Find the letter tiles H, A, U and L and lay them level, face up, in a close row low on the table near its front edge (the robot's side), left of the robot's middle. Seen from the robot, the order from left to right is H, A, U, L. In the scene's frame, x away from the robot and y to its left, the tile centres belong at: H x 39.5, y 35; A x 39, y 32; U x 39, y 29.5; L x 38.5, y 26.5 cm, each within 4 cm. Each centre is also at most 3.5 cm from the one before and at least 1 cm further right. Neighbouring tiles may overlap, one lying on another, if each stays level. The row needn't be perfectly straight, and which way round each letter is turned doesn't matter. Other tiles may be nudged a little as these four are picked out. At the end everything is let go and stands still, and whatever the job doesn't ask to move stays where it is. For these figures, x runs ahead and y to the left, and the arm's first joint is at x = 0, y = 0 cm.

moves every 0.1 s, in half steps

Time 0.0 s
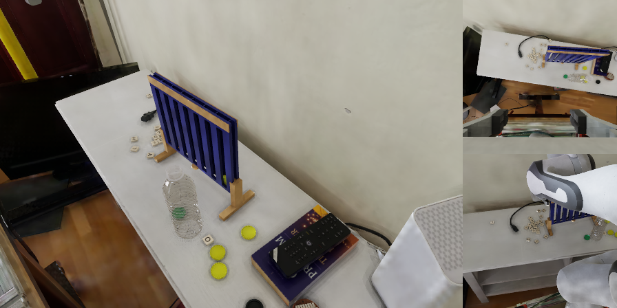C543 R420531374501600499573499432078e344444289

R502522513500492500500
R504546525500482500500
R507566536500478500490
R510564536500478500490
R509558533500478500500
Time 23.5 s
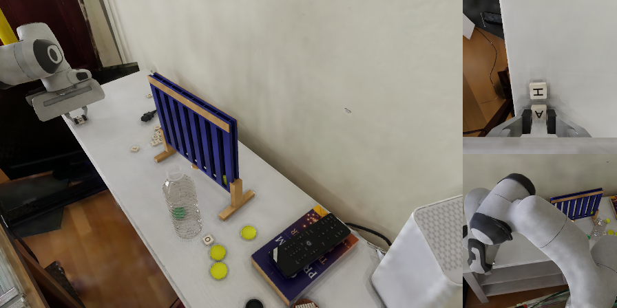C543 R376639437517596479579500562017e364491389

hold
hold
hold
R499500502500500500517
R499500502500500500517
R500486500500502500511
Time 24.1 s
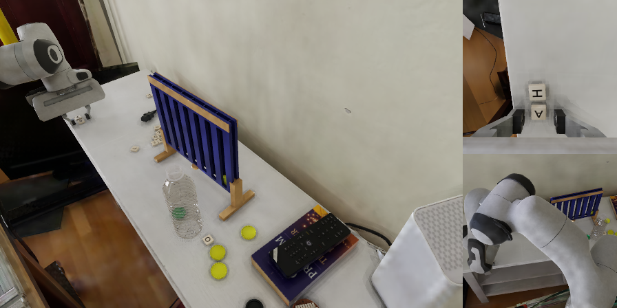C543 R376639438517596480579499562035e364490388

R500474500
R521454496501516503500
R542448494501528503500
R564464493502530504500
R566486494503528502500
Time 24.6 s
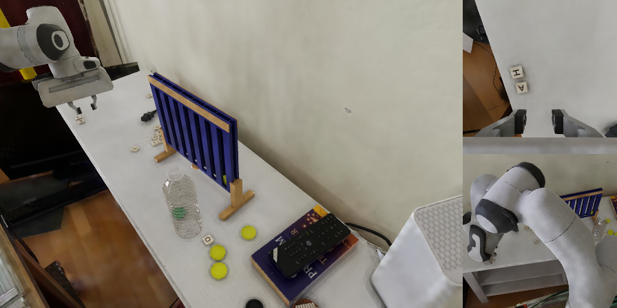C543 R386629437512597479589499545032e370483385

R552500493502522501500
R554500494502524501500
R561498498503530502500
R552500498503522502500
R552502498502522501500
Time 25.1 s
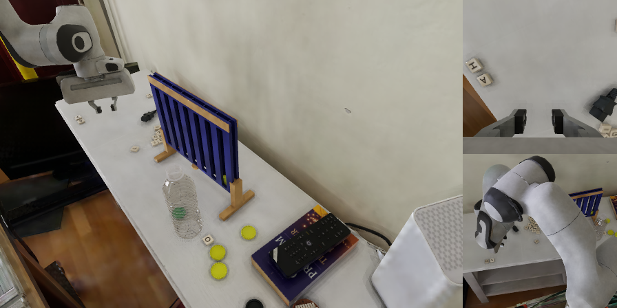C543 R401629436506598479597499522032e380483384

R551502499502530501500
R544500500502522501500
R550500497503520502500
R550502497503526502500
R549502498502522501500
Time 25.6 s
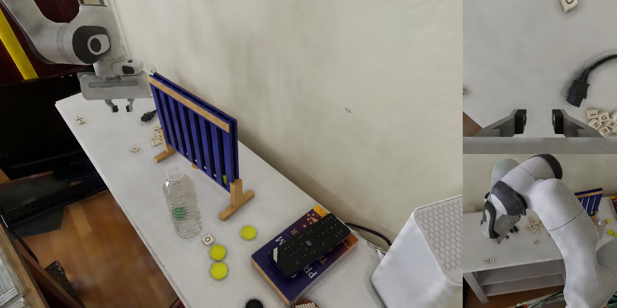C543 R415629435500598481600500498032e387484383

R557500498502522501500
R554500499503526499500
R552500498503522499500
R558502496502522501500
R558500499502528501500
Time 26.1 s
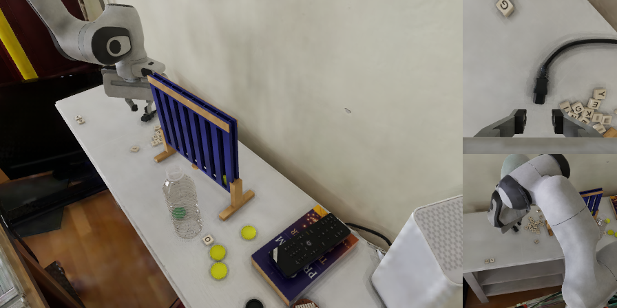C543 R430629434496599484597499475032e394487381

R556500500502524501500
R557500498503522499500
R557500501503528499500
R550500501501522498500
R554500499500522500500
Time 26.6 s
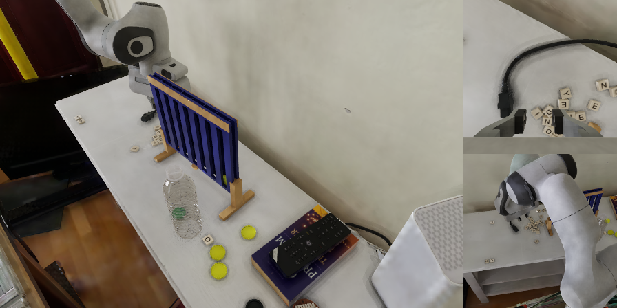C543 R445628434494599487588499453032e401490380

R557500501501528498500
R551500499502522501500
R555500497502522501500
R557500498503528499500
R551502499501522498500
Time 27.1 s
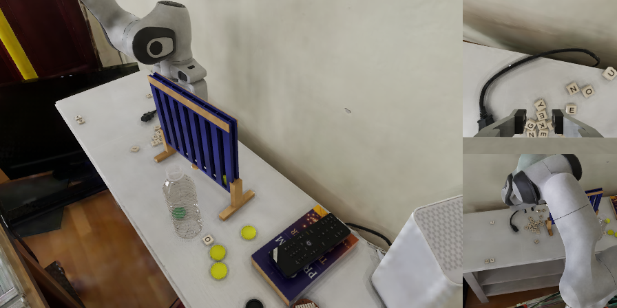C543 R460628433492599491575500433032e407494378

R552504493500522500500
R557506494501528498500
R555504493501522498500
R555506485502522497500
R555508481503530495500
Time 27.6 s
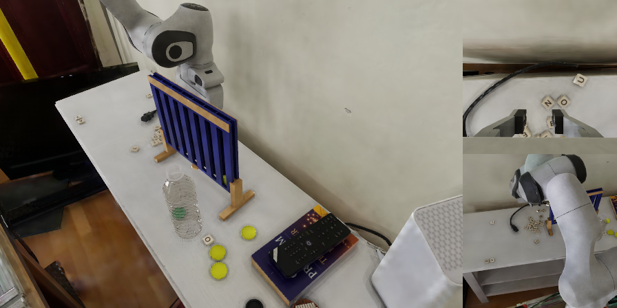C543 R474629430492600494557499418032e412499376

R545508482503522495500
R542510480503518495500
R537508484503522495500
R540508479503522495500
R527506485502512497500
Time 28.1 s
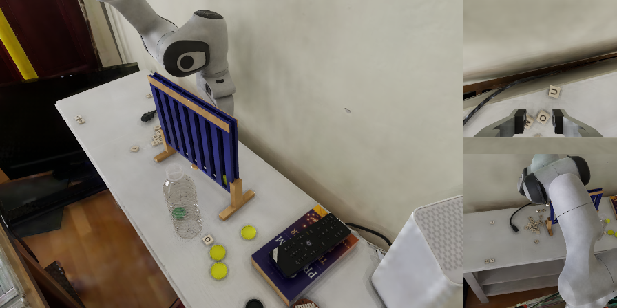C543 R485631424496600498539500408032e416502374

R517506491501508498500
R513508494501510498500
R520510489500510496500
R518508489500506496500
R513504494501506498500
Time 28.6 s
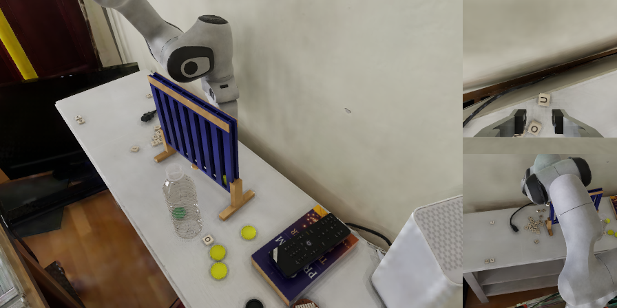C543 R489632422498600499532499405032e417504374

R510504494501506498500
R514506492501506498500
R513508494501506498500
R509504496
R504500498
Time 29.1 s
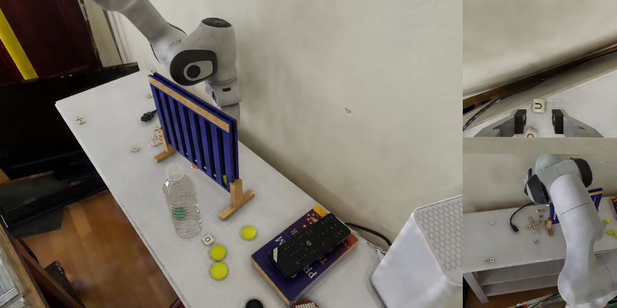C543 R492633420499600500528500404032e418506373

hold
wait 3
R500516500
R502530501500496500500
R503534502
R503526502
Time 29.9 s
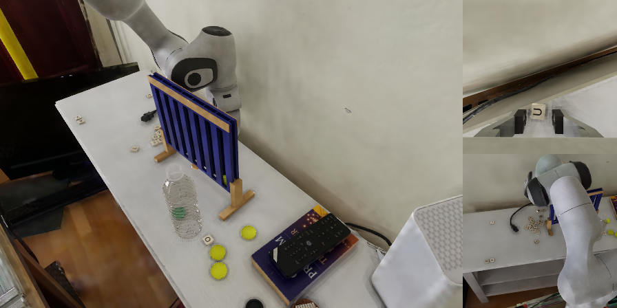C543 R492638420499600499530499405032e419509373

R503512502
R501508503
R501508503
R502508501
R502504501500500500495
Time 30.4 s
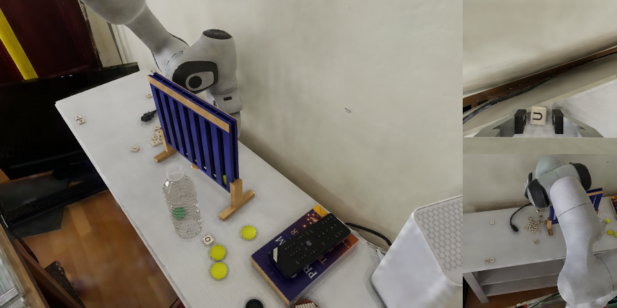C543 R492640420499600499530500405031e419511373

R502502501500500500495
R502502501500500500494
R502502501500500500494
R500502500500500500494
R500502500500500500494
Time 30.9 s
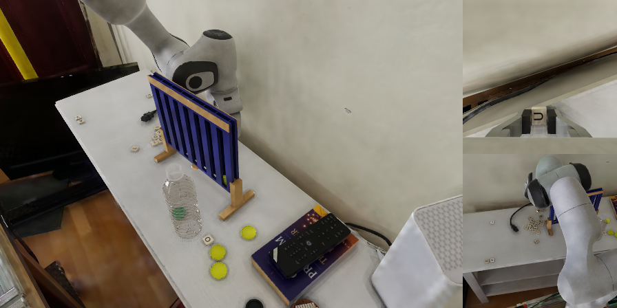C543 R492640420499600499530500405017e419511373

R500502500500500500495
R500502500500500500495
R500486500500500500507
R502470501
R500450500
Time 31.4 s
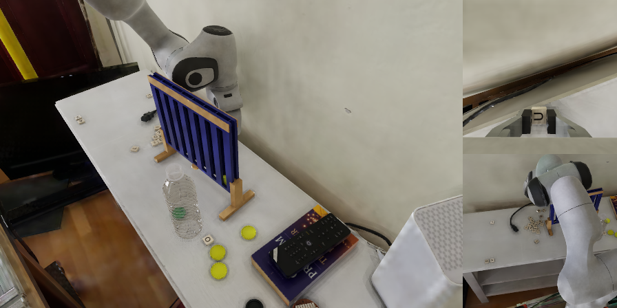C543 R492636421500600500530500405017e419509373

R498444499
R497468498
R497494498
R499508497
hold
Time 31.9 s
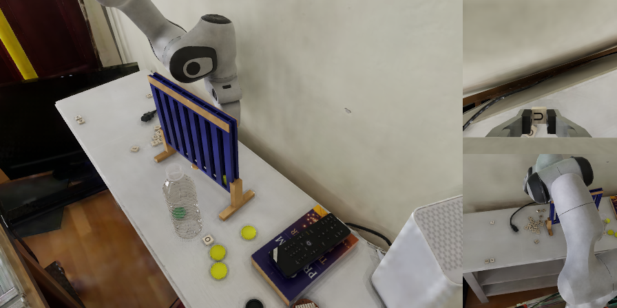C543 R492631420500600500530500405017e418503373

R501496503
hold
hold
hold
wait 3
R481488512500488500500
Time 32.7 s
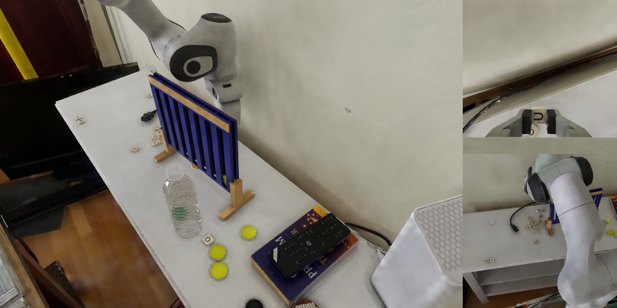C543 R492630421499600499532499405017e417502373

R464478526499478502500
R447468536499472502500
R446470534498468503500
R460480521499478502500
R458484517501478503500
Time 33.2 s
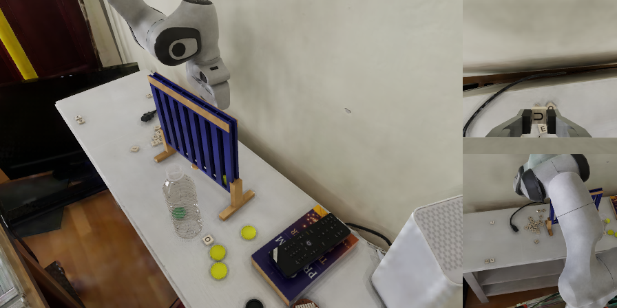C543 R480624429498600498553499415017e412495375

R448486518499470502500
R452488519500478500500
R451492513501478498500
R444498505502470501500
R451498504502476501500
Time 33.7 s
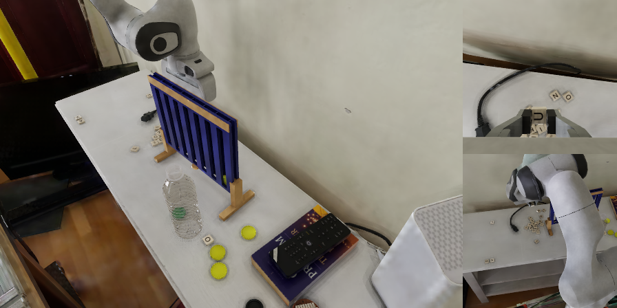C543 R466622433498600497573500431017e408489375

R449498505501478498500
R444504500501472498500
R447508500500478500500
R449506501502476501500
R445506499502470501500
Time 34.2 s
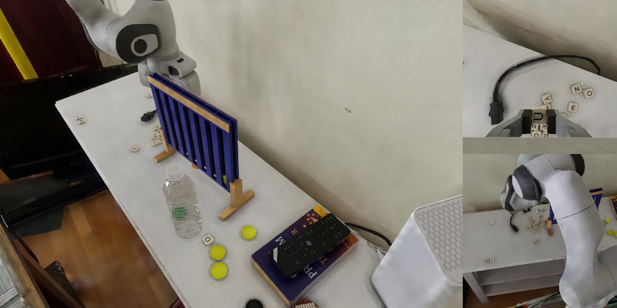C543 R452623433499600497587500450017e404485376

R448506498503478499500
R446506497501478498500
R444506498500470500500
R450506499502478501500
R450506499503478499500
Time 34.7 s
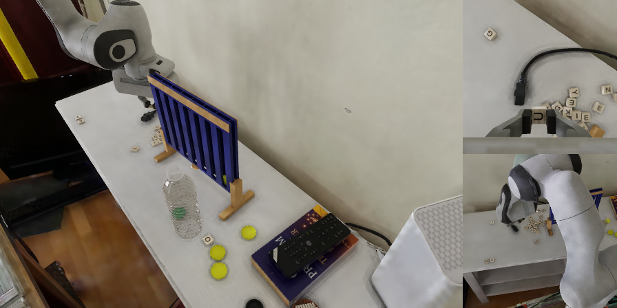C543 R437625433500600498596500472017e400483377

R445506499501470498500
R447504500500478500500
R446504501502478501500
R446504501502470501500
R453504501502478501500
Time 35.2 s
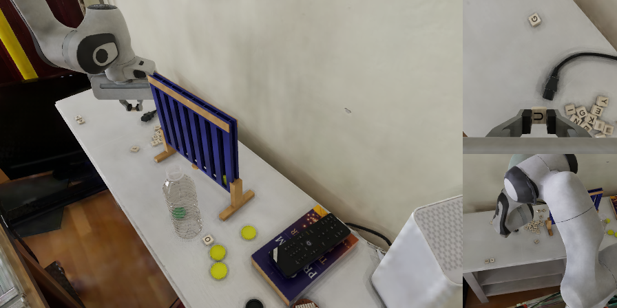C543 R422626433500600499600500496017e396481378

R449504501500478500500
R443504502500470500500
R449504501500478500500
R449504501503478499500
R448504502500472500500
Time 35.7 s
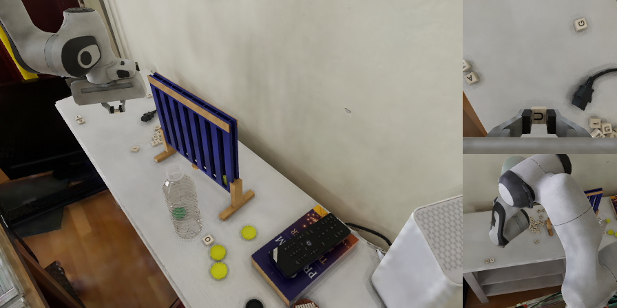C543 R409628433500600499598500520017e391481380

R449504501500478500500
R446506501500478500500
R444506500503472499500
R452506500502476501500
R446510501500476500500
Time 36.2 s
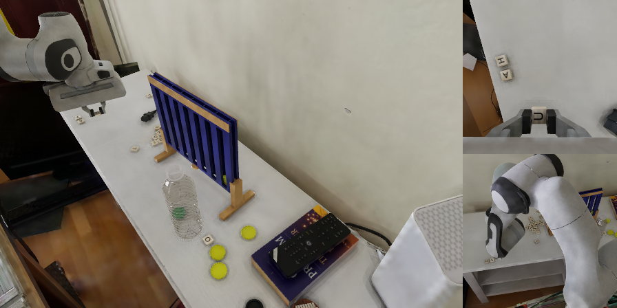C543 R394629433500600499591500542017e384481382

R448514502500470500500
R455514502500478500500
R464516502502482501500
R473518503500482500500
R470520504500482500500
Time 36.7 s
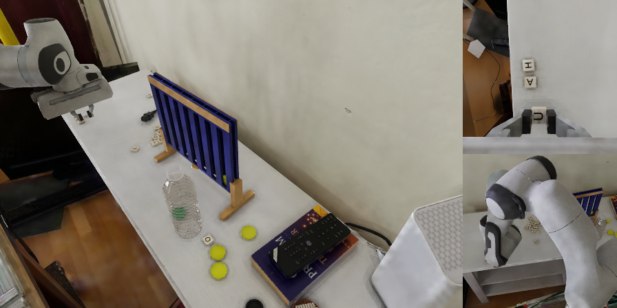C543 R383633432500600499580500560017e380483384

R470518504500486500500
R489508503503494499500
R501512503
R502518501500498500500
R498520503
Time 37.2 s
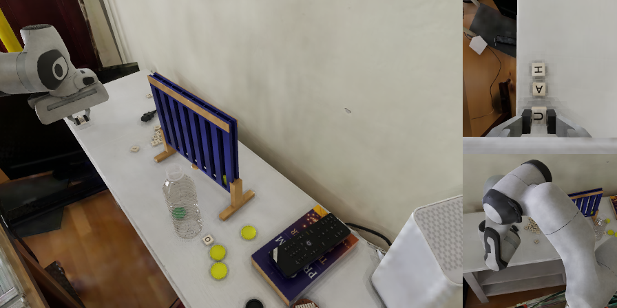C543 R380636432501600499577500563017e378486386

R499516506
R500514504
R499516502
R499514502
R500508504
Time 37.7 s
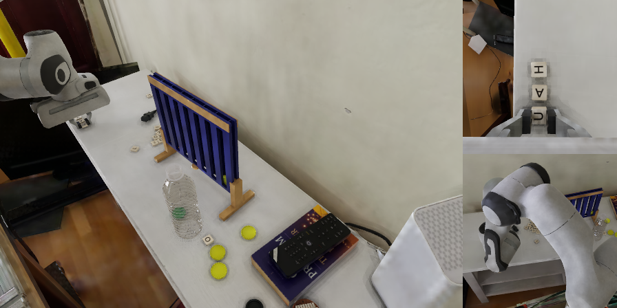C543 R380640433500600499577500564017e378489387

R500502504
hold
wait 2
R500502500500498500516
R500502500500498500516
R502488501500498500510
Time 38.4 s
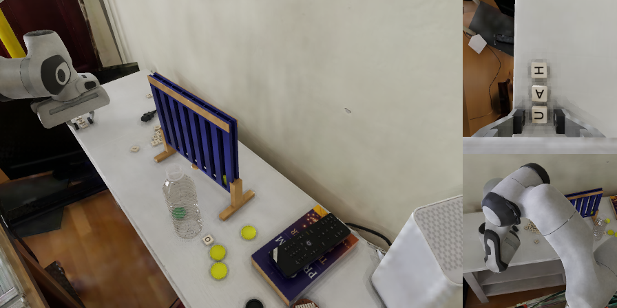C543 R379640433501600499577500564033e379488387

R501476503
R514450492500488500500
R527436481500476500500
R550454466499478502500
R557484461499480502500
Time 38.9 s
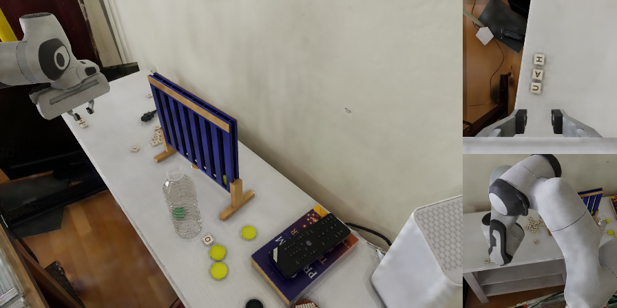C543 R387629429501600499566500575030e383479381

R557504461501480503500
R555502465502482501500
R558496464500482500500
R559496465500482500500
R557496466502482501500
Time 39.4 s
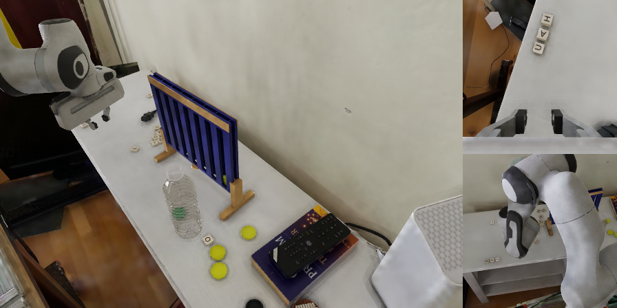C543 R402629419501600499553500585030e395478377

R558498464502482501500
R558498464502482501500
R558500464500482500500
R557500466500482500500
R548502470500484500500
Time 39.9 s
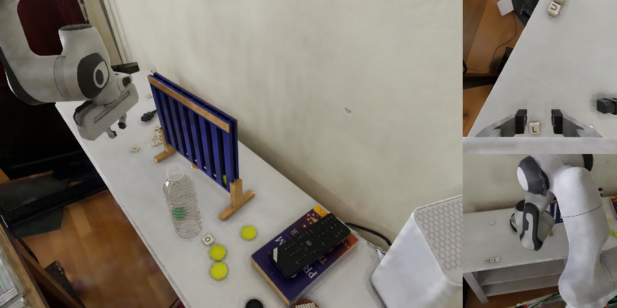C543 R418629409501600500538500593030e405478371

R533502480502490501500
R524508486502494501500
R520512489501494503500
R520512489500494500500
R519508490
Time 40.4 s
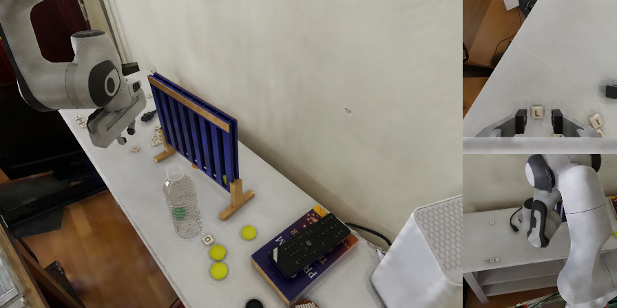C543 R424631405501600500533500594030e411480368

R512506495500496500500
R509506496
R513508494
R513506494502496501500
R512506495
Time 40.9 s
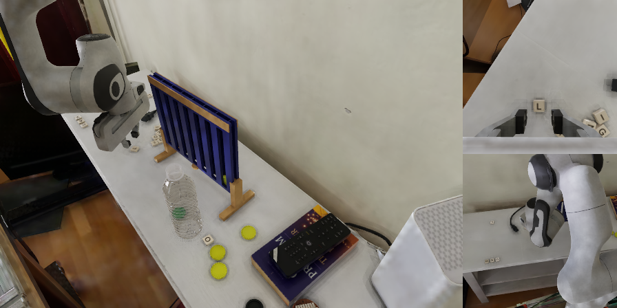C543 R427633403501600500530500595030e413481367

R505504499
hold
hold
hold
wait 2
R500516500
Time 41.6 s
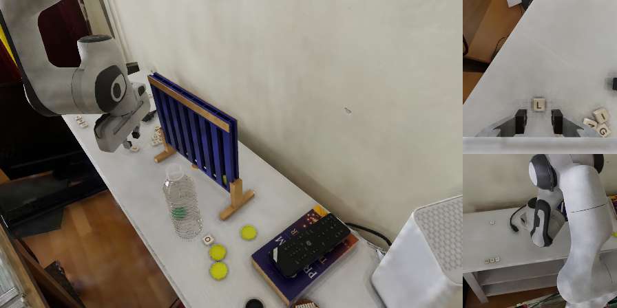C543 R428633403500600500530500595030e413482367

R498532499
R500534500
R501524503
R502508504
R500506500
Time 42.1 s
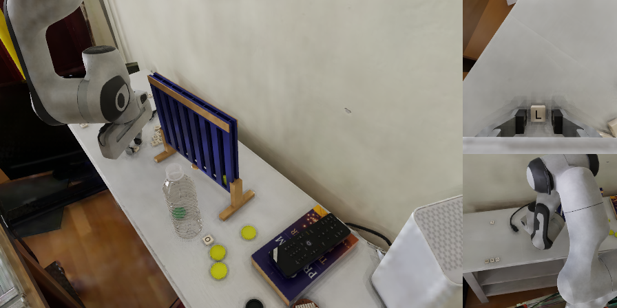C543 R427639403500600500530500595030e414487370

R501506498
R500506500
R502502501498498499495
R500500500498498499495
R503500499500500500494
